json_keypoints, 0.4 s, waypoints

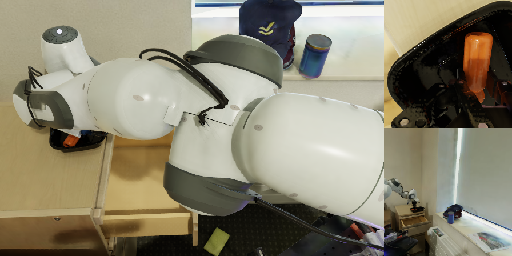R 744 315 22, 18 9 -98, 76 62 20, 30. Camera 48 376 741, 56 -35 -75, -53 -85 0
{"arm": {"points": [722.2, 304.2, 139.9, 724.6, 299.8, 17.4, 762.5, 331.1, 27.3]}}

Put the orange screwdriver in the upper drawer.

{"arm": {"points": [708.7, 294.4, 219.0, 722.9, 299.2, 99.5, 738.2, 312.0, 103.6]}}
